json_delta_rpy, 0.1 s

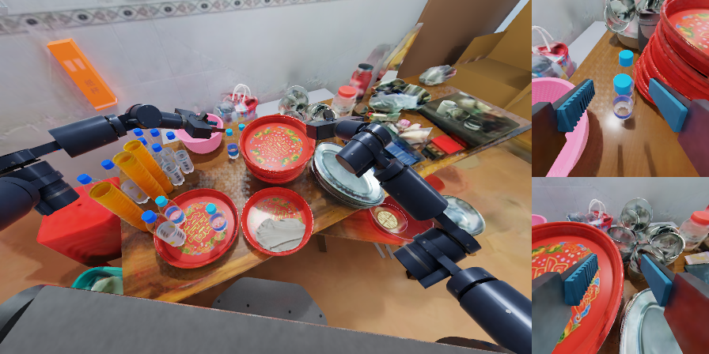R 763 -114 285, 81 31 -50, 37 -93 2, 45. L 789 297 215, 63 -56 -54, -67 -75 0, 57. Base. Head 7 53. Camera 154 11 715, 60 7 -79, 12 -99 0

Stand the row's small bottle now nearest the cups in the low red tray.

{"right": {"grip": 0.47}, "left": {"position": {"x": 3.1, "y": -0.9, "z": -0.3}, "grip": 0.61}}
